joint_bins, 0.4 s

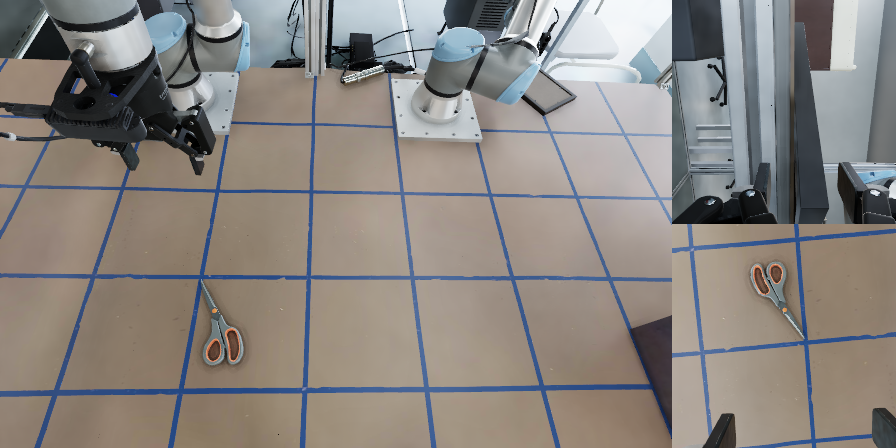R joints 95 -87 81 -91 -92 9, 536 -200 374, 8 -1 -100, -6 -100 1, 87. L joints 63 -148 -83 -130 68 90, -214 737 6, 100 -9 0, 0 0 100, 50. Camera 869 11 802, -50 5 -87, 1 100 5

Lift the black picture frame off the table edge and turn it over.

128 128 128 128 128 128 254 128 128 128 128 128 128 144
